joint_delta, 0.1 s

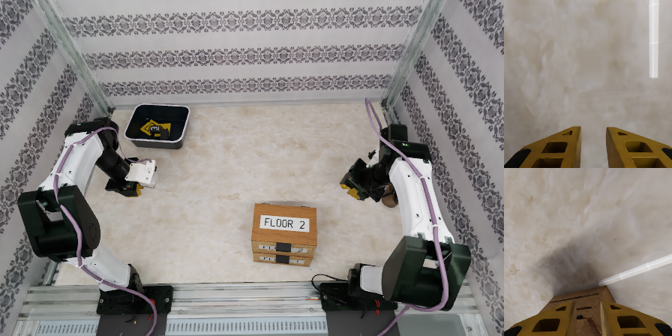R joints -11 74 64 -70 -23 28, 248 -287 165, 24 34 -91, -55 -73 -42, 13. L joints 8 94 79 -78 13 106, 280 309 134, -3 -21 -98, -99 11 1, 14. Camera -167 -41 893, 56 2 -83, -1 -100 -3

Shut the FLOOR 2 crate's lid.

R466527490562446459499 L500500500500500500499
